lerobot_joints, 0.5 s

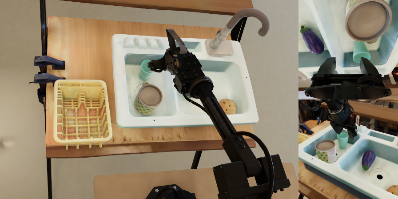R joints 3 -3 23 -9 44 16, 344 -6 116, 40 -7 -91, 17 99 0, 49. Camera 11 253 757, 35 -29 -89, -15 -96 25
{"j1.pos": 3.0, "j2.pos": -3.4, "j3.pos": 23.3, "j4.pos": -9.1, "j5.pos": 44.1, "j6.pos": 16.5, "grip.pos": 98}

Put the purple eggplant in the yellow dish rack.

{"j1.pos": -19.5, "j2.pos": 11.3, "j3.pos": 0.2, "j4.pos": 10.3, "j5.pos": 76.7, "j6.pos": -23.7, "grip.pos": 100}
